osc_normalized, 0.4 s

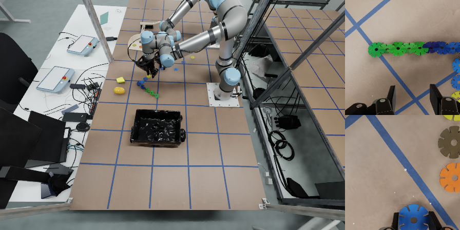R 519 97 30, 0 0 -100, 82 -57 0, 38. L 596 333 175, 0 0 -100, 82 -57 0, 44. Camera 460 1130 1018, -3 -48 -88, -100 -1 5

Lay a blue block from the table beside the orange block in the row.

[0.025, -0.020, -0.001, 0.000, 0.000, 0.000, 0.17, 0.000, 0.000, 0.000, 0.000, 0.000, 0.000, 0.00]
